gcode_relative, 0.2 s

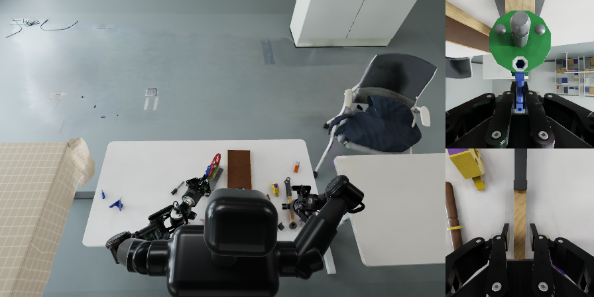R 319 -354 30, 33 0 -94, 2 -100 1, 31. L 419 86 138, 87 -39 -31, 41 91 1, 11. Camera -134 13 1267, 54 -1 -84, 1 -100 2

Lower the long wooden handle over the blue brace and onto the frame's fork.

T1 G91 G1 X0.3 Y-0.2 Z-1.4 A0.0 B0.0 C0.0 S32.1
T2 G91 G1 X0.0 Y0.0 Z0.0 A0.0 B0.0 C0.0 S0.0
